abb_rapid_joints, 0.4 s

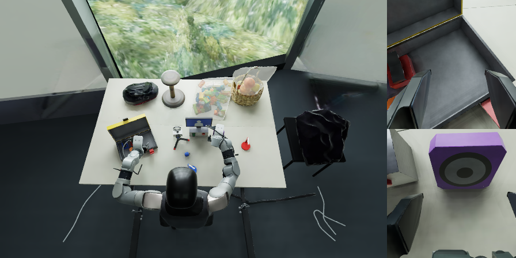R joints -59 -35 22 28 93 57 -57, 404 -177 55, 54 -11 -83, -21 -98 -1, 82. L joints -20 65 -5 -4 -69 46 8, 362 267 75, 79 -7 -61, -10 -99 -2, 51. Camera -144 -41 1193, 47 1 -88, 1 -100 0
T_ROB_R: MoveAbsJ [-58.6,-35.1,22.1,28.0,93.3,57.4,-57.4], vmax, fine, tool0;
T_ROB_R: g_MoveTo 82.2;
T_ROB_L: MoveAbsJ [-19.5,65.0,-5.4,-3.8,-68.7,46.3,7.5], vmax, fine, tool0;
T_ROB_L: g_MoveTo 50.7;

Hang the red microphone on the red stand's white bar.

T_ROB_R: MoveAbsJ [-58.1,-34.0,19.6,28.0,90.8,58.9,-57.5], vmax, fine, tool0;
T_ROB_R: g_MoveTo 83.2;
T_ROB_L: MoveAbsJ [-21.6,56.7,2.9,7.9,-74.3,53.7,28.6], vmax, fine, tool0;
T_ROB_L: g_MoveTo 49.8;
